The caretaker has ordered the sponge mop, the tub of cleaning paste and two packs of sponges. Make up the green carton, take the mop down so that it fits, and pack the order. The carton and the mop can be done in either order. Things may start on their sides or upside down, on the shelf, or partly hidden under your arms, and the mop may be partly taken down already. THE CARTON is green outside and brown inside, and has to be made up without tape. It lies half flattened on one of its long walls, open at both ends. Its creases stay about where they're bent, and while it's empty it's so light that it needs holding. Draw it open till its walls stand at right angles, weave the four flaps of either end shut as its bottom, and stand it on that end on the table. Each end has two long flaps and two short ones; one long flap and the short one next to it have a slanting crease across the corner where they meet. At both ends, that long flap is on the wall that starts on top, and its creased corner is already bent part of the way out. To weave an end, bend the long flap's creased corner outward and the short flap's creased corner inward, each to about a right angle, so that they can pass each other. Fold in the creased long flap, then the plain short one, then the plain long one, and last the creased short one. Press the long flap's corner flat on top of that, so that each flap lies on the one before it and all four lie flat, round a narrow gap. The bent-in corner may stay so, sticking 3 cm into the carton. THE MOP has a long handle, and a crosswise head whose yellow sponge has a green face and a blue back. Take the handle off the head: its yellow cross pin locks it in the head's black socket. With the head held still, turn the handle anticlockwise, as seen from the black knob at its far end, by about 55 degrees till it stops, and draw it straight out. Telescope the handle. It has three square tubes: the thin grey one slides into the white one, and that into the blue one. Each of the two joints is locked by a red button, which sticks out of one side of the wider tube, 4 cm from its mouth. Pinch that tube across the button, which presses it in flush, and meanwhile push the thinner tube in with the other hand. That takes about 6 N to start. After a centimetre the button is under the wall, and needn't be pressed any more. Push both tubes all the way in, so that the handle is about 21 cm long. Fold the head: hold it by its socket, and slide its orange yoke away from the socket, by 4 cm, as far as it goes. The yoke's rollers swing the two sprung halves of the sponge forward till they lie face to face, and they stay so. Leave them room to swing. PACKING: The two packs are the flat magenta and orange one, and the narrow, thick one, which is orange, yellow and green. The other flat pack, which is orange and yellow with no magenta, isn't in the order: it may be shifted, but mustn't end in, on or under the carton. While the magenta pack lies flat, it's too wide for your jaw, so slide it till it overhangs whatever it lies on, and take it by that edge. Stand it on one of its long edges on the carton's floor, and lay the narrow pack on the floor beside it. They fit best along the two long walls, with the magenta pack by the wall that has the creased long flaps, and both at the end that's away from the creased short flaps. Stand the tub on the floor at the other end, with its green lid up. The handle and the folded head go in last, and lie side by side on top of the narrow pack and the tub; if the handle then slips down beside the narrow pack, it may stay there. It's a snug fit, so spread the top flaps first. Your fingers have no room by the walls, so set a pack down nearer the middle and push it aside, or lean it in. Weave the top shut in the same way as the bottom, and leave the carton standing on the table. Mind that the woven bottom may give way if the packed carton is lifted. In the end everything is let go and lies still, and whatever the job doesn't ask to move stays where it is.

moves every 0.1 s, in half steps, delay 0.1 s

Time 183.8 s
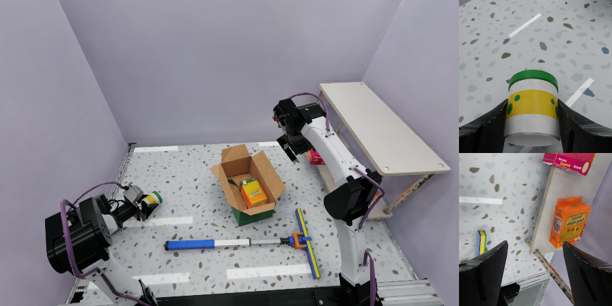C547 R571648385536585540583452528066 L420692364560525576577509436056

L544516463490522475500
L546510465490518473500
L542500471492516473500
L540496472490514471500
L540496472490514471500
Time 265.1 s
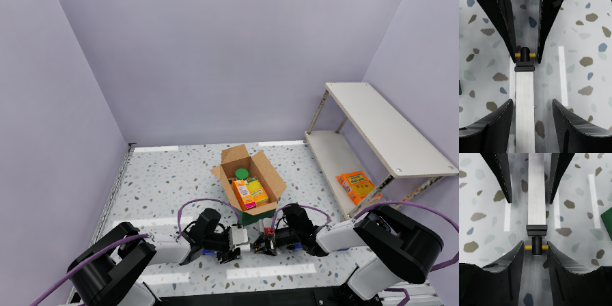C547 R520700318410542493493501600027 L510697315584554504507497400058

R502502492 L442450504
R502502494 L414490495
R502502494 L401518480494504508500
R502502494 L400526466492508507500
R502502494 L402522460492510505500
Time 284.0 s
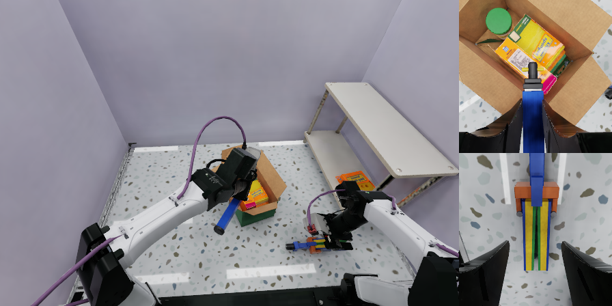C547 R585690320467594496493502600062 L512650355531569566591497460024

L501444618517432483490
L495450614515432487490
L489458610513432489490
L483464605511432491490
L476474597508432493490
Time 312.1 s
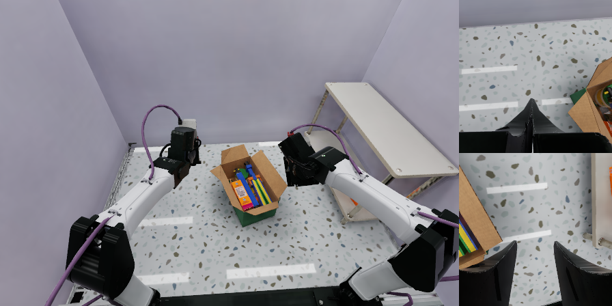C547 R565656358523574563597477492044 L463647388499548588600499502000

R571506490548540497500
R561510490540534497500
R567510482542536497500
R569504484548540499500
R561508486540534499500
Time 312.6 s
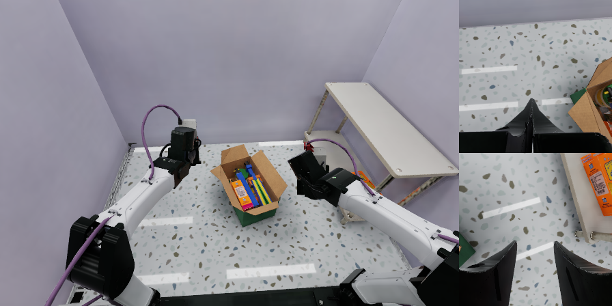C547 R574659355535562571594478473044 L463647388499548588600499502000

R566512476542536497500
R568510474546540497500
R560514476540534497500
R564516466540536495500
R563514462546538495500
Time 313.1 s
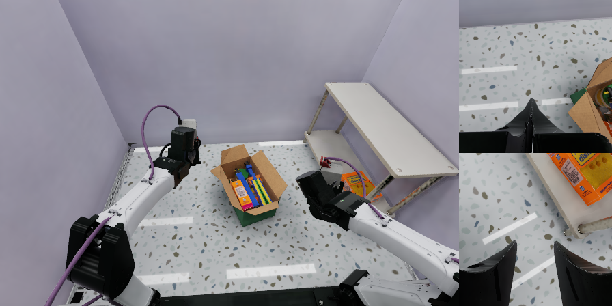C547 R585663349548548573587482454044 L463647388499548588600499502000

R556516463540534497500
R557522453540536495500
R555518451544536495500
R551522451540534495500
R553522451536530494500
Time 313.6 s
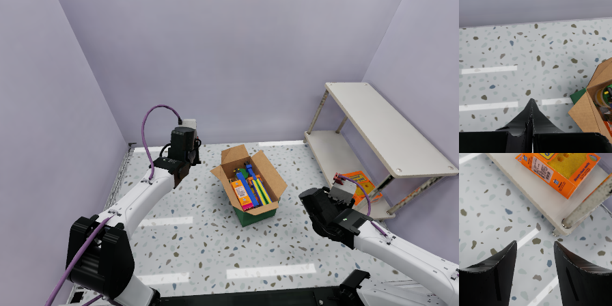C547 R593669341561534571578491438044 L463647388499548588600499502000

R555516457530528494500
R553518459527524492500
R548518463521520489500
R538512470517514489500
R536510476511510489500
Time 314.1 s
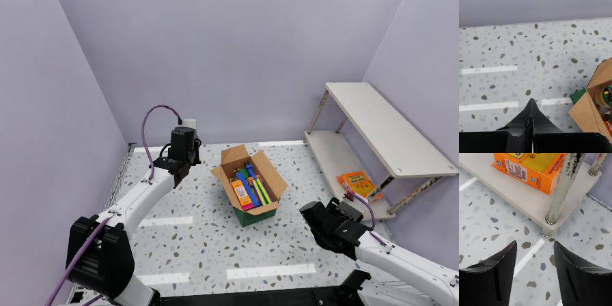C547 R599672337568526568570500429044 L463647388499548588600499502000

R535508482509508491500
R535508484509508491500
R535510488505506490500
R533512490503506488500
R531514490503504490500
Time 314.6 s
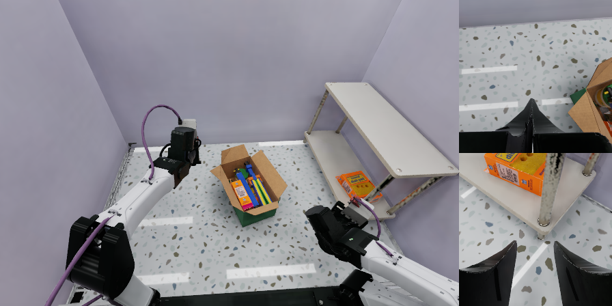C547 R602673335569523568569504428044 L463647388499548588600499502000

R525514492501504490500
R517512491500504492500
R510510493500502494500
R511512491498502494500
R511514491498502494500
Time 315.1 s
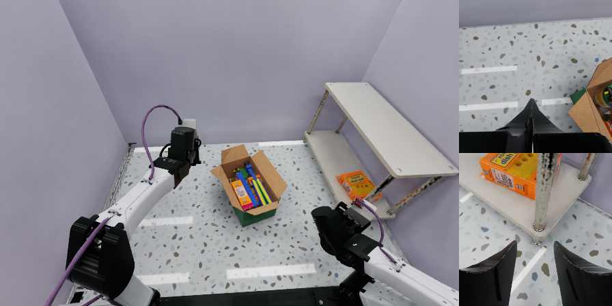C547 R604673335570521568569503428044 L463647388499548588600499502000

R511514489498504496500
R511512491
R508504495
R508504495
R506502494
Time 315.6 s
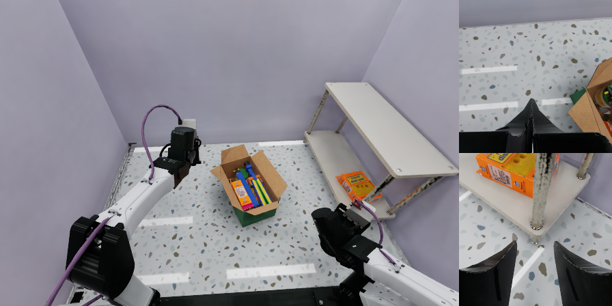C547 R604674335570521568569501428044 L463647388499548588600499502000

R504498498
R502496500
hold
hold
hold
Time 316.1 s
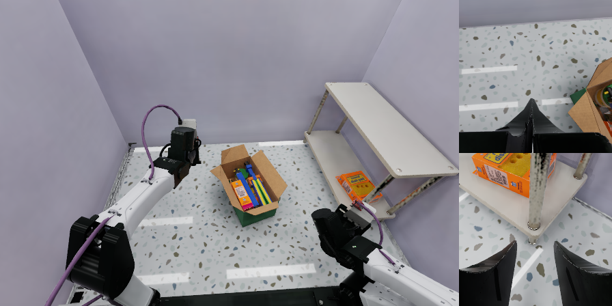C547 R605675334571520567568501427044 L463647388499548588600499502000

hold
R504500504
R509502509
R513502513
R511506517
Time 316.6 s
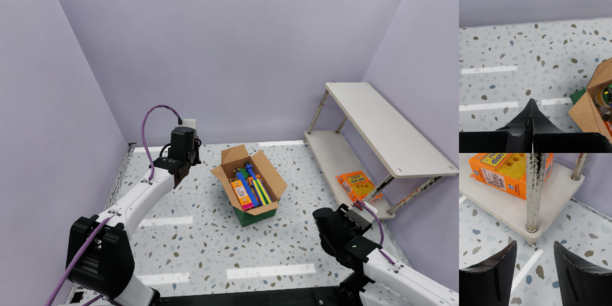C547 R608675334574519564565501424044 L463647388499548588600499502000

R506504524498490502500
R502504528498488502500
R504504532500488502500
R502504536500486502500
R506506538500486502500
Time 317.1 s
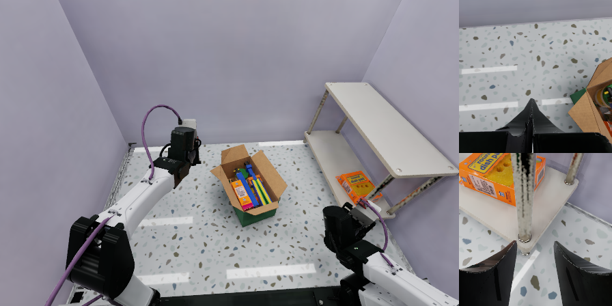C547 R612676336576519562563500423044 L463647388499548588600499502000

R505506540500484502500
R505504542502484504500
R505502544504484504500
R498498538504484504500
R494496530504486502460
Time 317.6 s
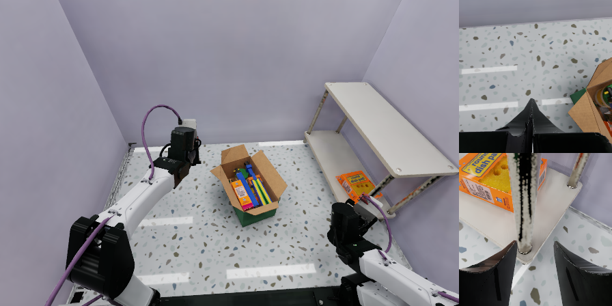C547 R616678341575521563564500423043 L463647388499548588600499502000

R491494519504486500460
R493496510500490498469
R500496502498496496483
R500496502496496496483
R500496502496496496482
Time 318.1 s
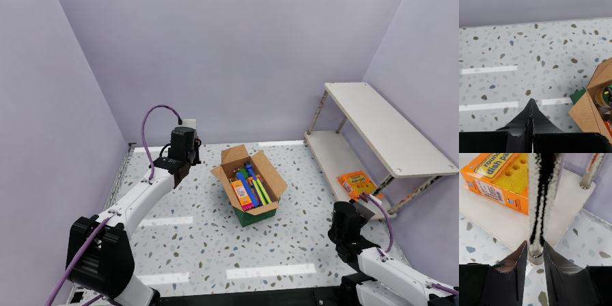C547 R615678343572521566567502426018 L463647388499548588600499502000

R492496503496496496490
R484496503
R486496503
R482496503
R478494505
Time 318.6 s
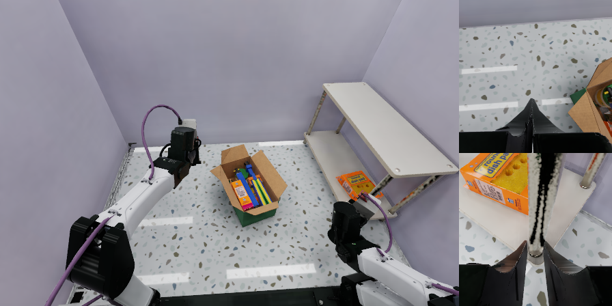C547 R614678343572521566568501426018 L463647388499548588600499502000

R478494505
R475492508
R473492510
R473490510
R475490510
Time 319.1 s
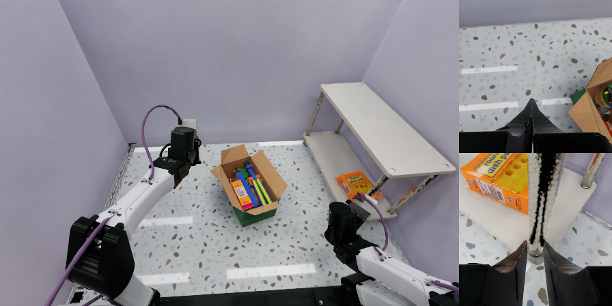C547 R612678342573520566567499426018 L463647388499548588600499502000

R479490511
R483492511
R483492511
R483490511
R483490511504496504490
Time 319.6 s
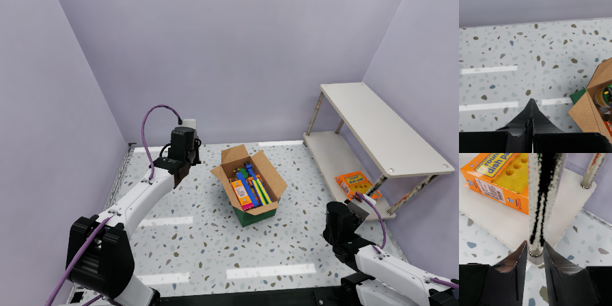C547 R612678342573520565567499426018 L463647388499548588600499502000

R485490511
R487492509
R489494509
R491494509
R493494510
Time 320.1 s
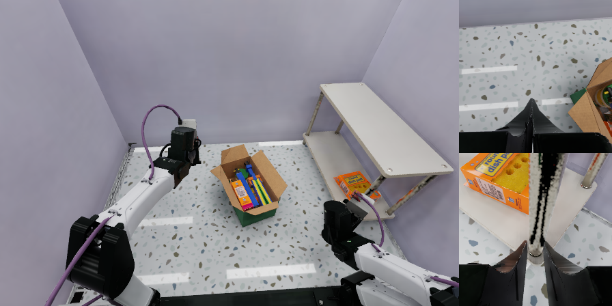C547 R611678342573521565567498426018 L463647388499548588600499502000

R493494510
R493494510
R496494508
R496494508
R496494508
R496494508
R496494508
R496494508
R496494508
R496494506
R498494506
R498494506
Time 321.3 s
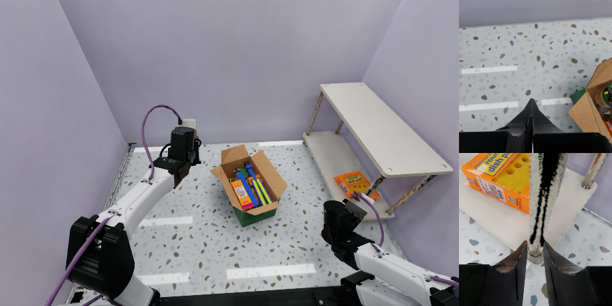C547 R610678343573521566567498426018 L463647388499548588600499502000

R498494504
R498494504
R500494504
R500494502
R500494502
R500494502
R500496502
R500496502
R500496502
R500496502
R500496502
R500496502504502502527
R500496502504502502527
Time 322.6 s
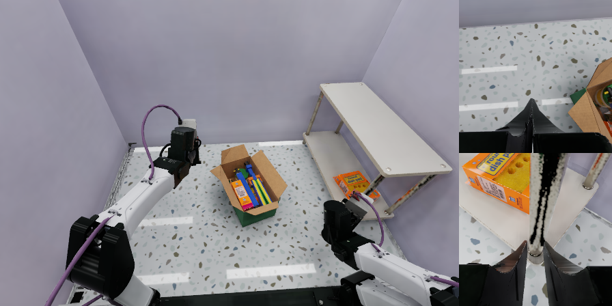C547 R610678343572521566568498427019 L463647388499548588600499502000

R500496502502502500525
R511518483492506496500
R511526479488504495500
R511526479488504495500
R511526479488504495500
R511526481488504495500
R511526481488504495500
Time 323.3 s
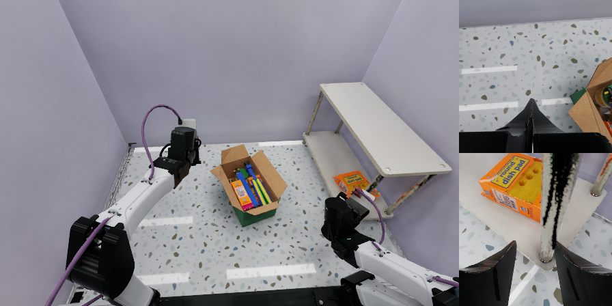C547 R608674346570519569569505428045 L463647388499548588600499502000

R511524481488504495500
R509520483488504495500
R509514487490504495500
R507508490494502496500
R504504494
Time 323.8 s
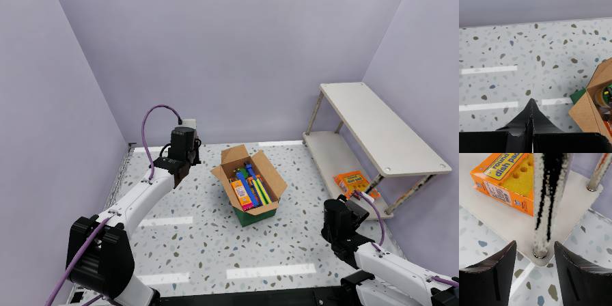C547 R609677344571521567568501427045 L463647388499548588600499502000

R504502498
hold
R500496502
R500496502
R500496502
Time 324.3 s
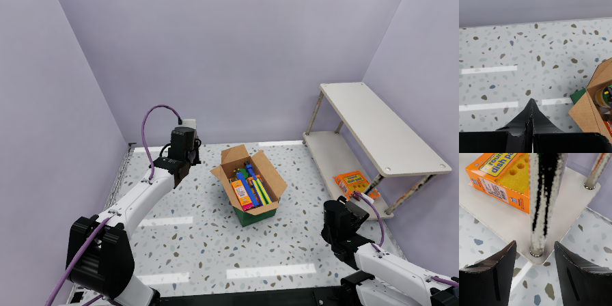C547 R610678343571521567568500427045 L463647388499548588600499502000

R500496502
R500496502
R500496502
hold
hold
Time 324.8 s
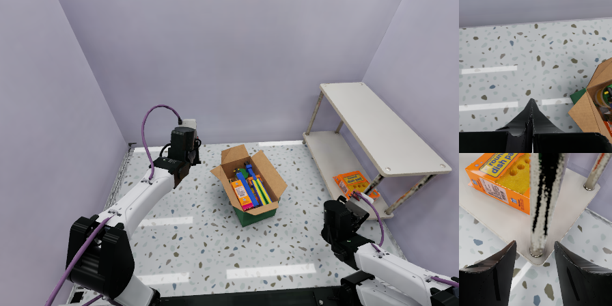C547 R610678343571520567568499427045 L463647388499548588600499502000

hold
R478494493 L525504516
R457490483 L550508529
R451488481 L562510536500498498500
R446476495500490502500 L576516541
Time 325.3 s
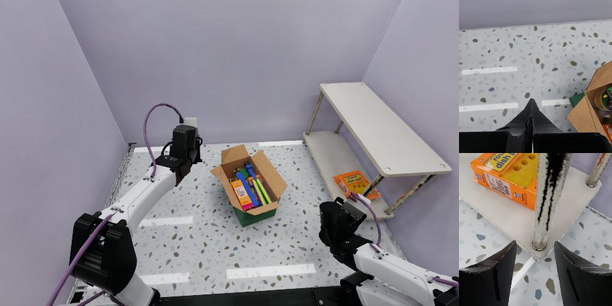C547 R604678342569521569571499430045 L467647392499548588600499501000

R452472505500482500500 L578518539
R455476509498478500500 L564510536500494498500
R451472521498472500500 L564514536500494500500
R448472531496464500500 L566518536498492500500
R448474535496464500500 L560516532498492500500
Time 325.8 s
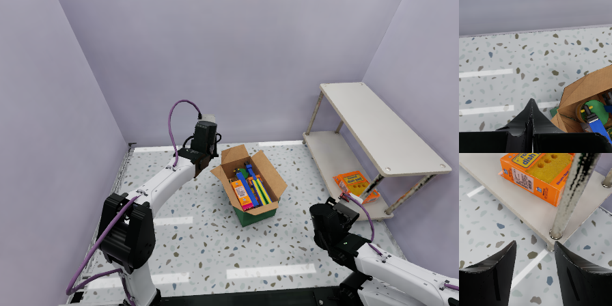C547 R598675343562520575577499436045 L479649399500547588600498501000

R439470546498454502495 L541516519496494500500
R432472556496448502495 L518516501496494502500
R430474566496440502490 L502510494496494502500
R432474570498436502493 L500504496498494502500
R435474576500434502488 L502504496
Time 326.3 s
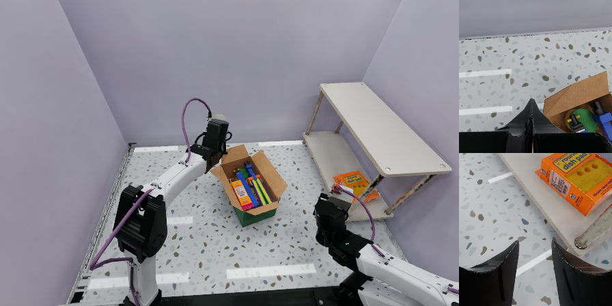C547 R590673350541524588591496459034 L486651403499547588600498502000

R431474578500430502493 L504504496
R427472580500428502488 L502504496
R423466581504426504492 L502508496
R421456583508426506488 L504510496
R421452583510426507493 L504508498
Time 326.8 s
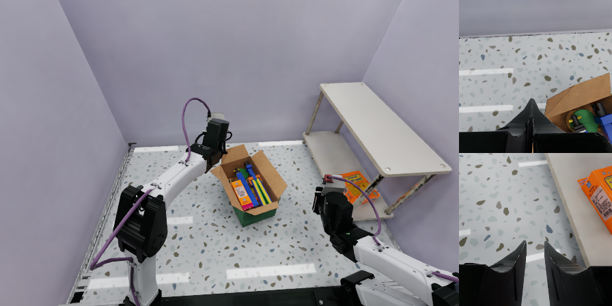C547 R585676360514532594599493487019 L485651403497547588600499504000

R419452579510424507491 L502504500
R419454575510424507495
R418458569512424507495
R416462563512426507500
R414466559512426507500
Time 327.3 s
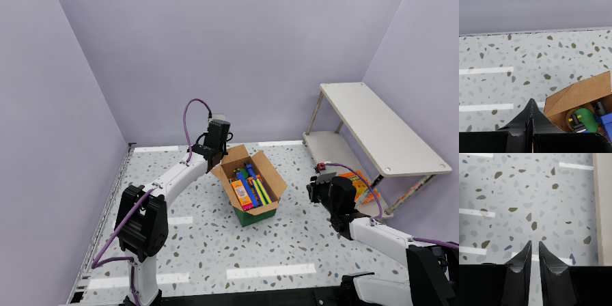C547 R576677373477536590597497526005 L485652403497548588600499504000

R416468555512426507500
R417470551512428505495
R417474545512428505495
R417480539512428505500
R420488535508430504500
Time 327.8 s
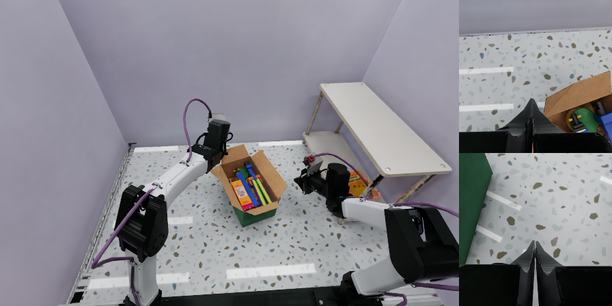C547 R565678381449536578583499555000 L485652403497548588600499504000

R422496529506430504500
R422502523502430504500
R423506519500430506500
R423508515498430506500
R440502502498446506500
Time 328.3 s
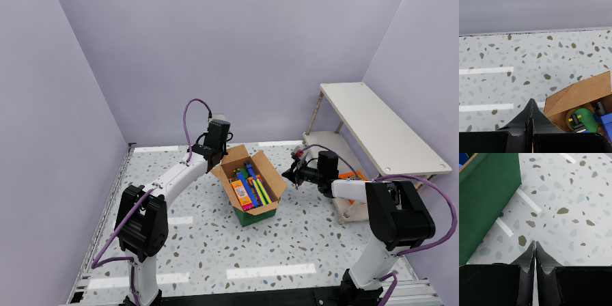C547 R554682391424535554558499582000 L485652403497548588600499504000

R446502497498448506500
R445502489496450506500
R442500496496450508500
R450498491496460508500
R455500481494464508500
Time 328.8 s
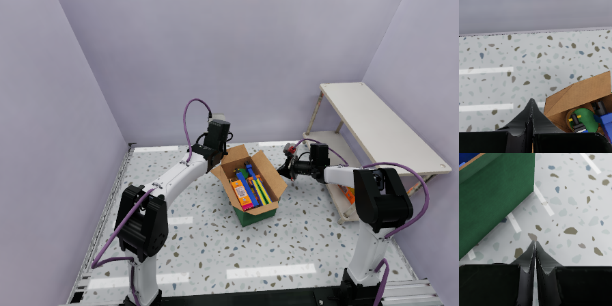C547 R549685395415536539541498591000 L485652403497548588600499504000

R459496479494466508500
R459490487495468510500
R459492487493468510500
R459494483493470510500
R459494483491470509500
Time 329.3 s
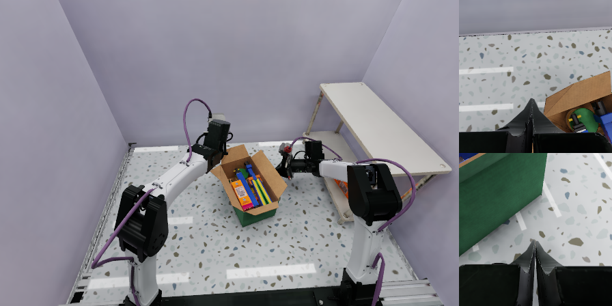C547 R545687396412538527529499596000 L485652403497548588600499504000

R461490484493472512500
R465486482493476512500
R471484478493480512500
R473482476493484512500
R475480480495484512500
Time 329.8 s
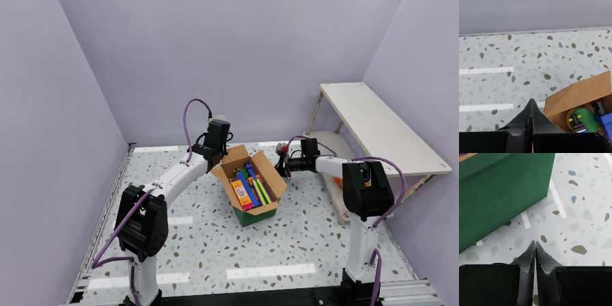C547 R543689396410539521523499597000 L485652403497548588600499504000

R475478482495486512500
R475478482495486514500
R477480485495488512500
R483486487495490510500
R491492489496494506500
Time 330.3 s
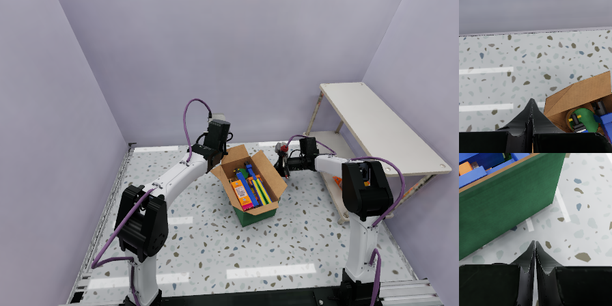C547 R540686395408536516518502598000 L485652403497548588600499504000

R496496494
hold
hold
hold
hold
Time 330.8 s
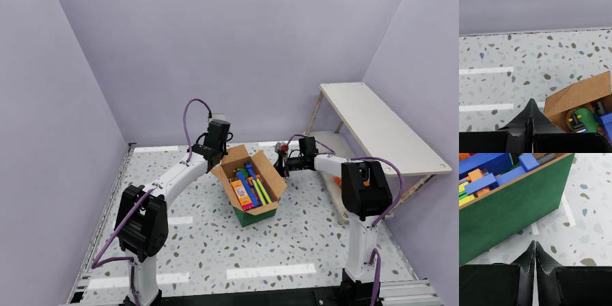C547 R540686394407534514516503599000 L485651403497548588600499504000

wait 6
R474502496 L499514512
R444504491 L497530524
R446504493 L496544536
R462506492 L495562546
R492504500 L489568549
R510506505498508498500 L485562551
R512506503498506498500 L498536534
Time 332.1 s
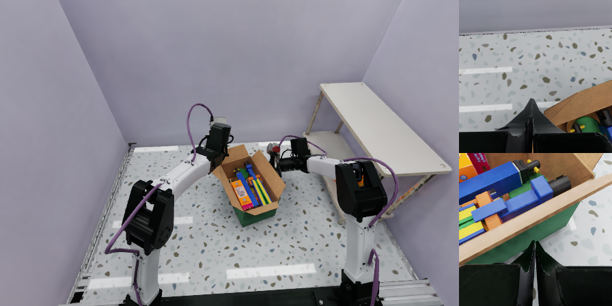C547 R531685392407534512513502599000 L486660408497549587600499504000

R512506501498506498500 L513512517
R508504499 L526496502
R506502498 L533496492
R504494502 L535494480
R502490504 L536494472
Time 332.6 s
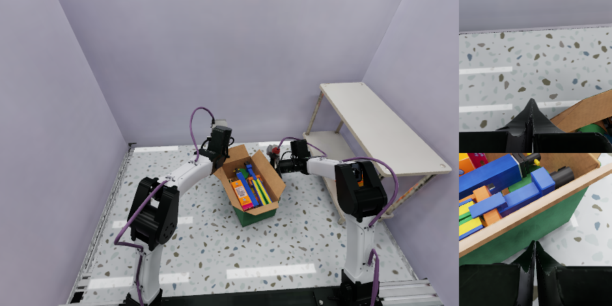C547 R532688392407535513515504599000 L487664409496548587600500505000

R502488504 L540490464
R502490502 L547488455
R502490502 L543492457
R502490502 L530492462
R502490502 L518492469
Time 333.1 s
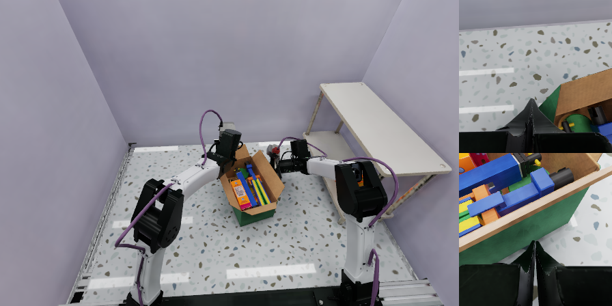C547 R532687392407535513515503599000 L494663405496547588600501504000

R500494502 L522498467
L520498471
L520498473
L496480474496504496500
L474462474496504496500
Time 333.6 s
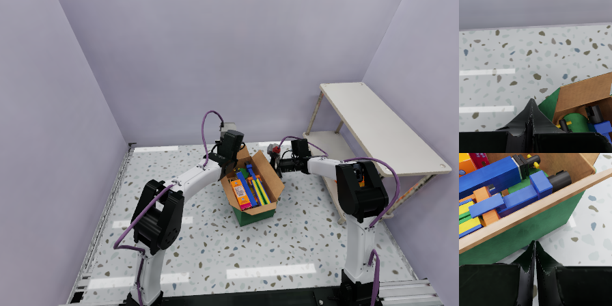C547 R532686392407535514515503599000 L494663404494546588600501506000

L464454474496504496500
L462460462494518498500
L459478451490532501500
L462502439484544507500
L472504438484552507500
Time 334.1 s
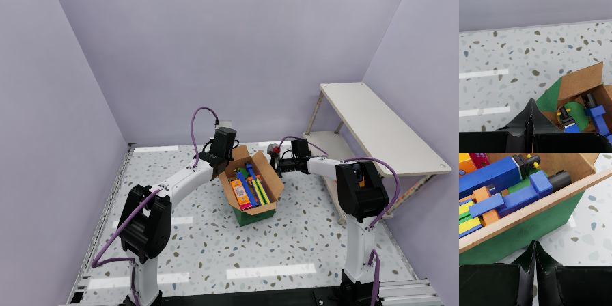C547 R532686392407535514515503599000 L490657399505549587600498495000

L484502437486558507500
L488506431486562507500
L488508429486564507500
L489510427484564507500
L486530437486548507500
